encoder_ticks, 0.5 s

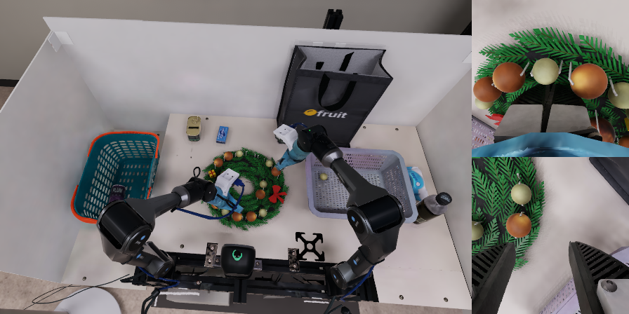R joints 23 99 -80 -1 61 -16, 362 -123 122, 24 10 -97, 66 -74 9, 51. L joints -38 86 -38 -20 27 11, 223 74 33, 20 -34 -92, 55 82 -19, 0. Camera -136 42 974, 51 3 -86, 6 -100 1
2315,3177,1134,2040,2736,1861,51,1618,3031,1611,1819,2352,2170,0

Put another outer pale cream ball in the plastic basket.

2374,3324,1124,2046,2568,1901,51,1618,3048,1630,1833,2377,2159,0
